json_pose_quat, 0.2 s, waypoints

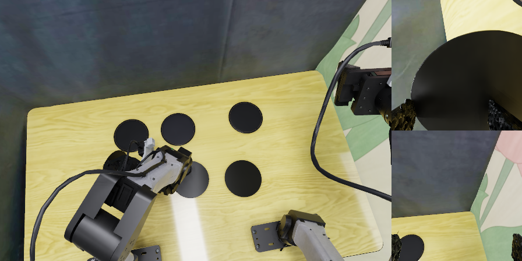R 260 -315 438, 84 -23 -48, -20 -97 12, 93. L 255 221 84, 42 84 -34, -18 -29 -94, 62. Camera 67 22 824, 33 -6 -94, -18 -98 0
{"right": {"position": [0.260, -0.315, 0.438], "rotation": [0.103, 0.859, -0.055, 0.498], "gripper": 0.093}, "left": {"position": [0.255, 0.221, 0.084], "rotation": [0.560, -0.795, 0.198, -0.122], "gripper": 0.062}}

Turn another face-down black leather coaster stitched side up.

{"left": {"position": [0.231, 0.199, 0.089], "rotation": [0.545, -0.813, 0.172, -0.111], "gripper": 0.051}}
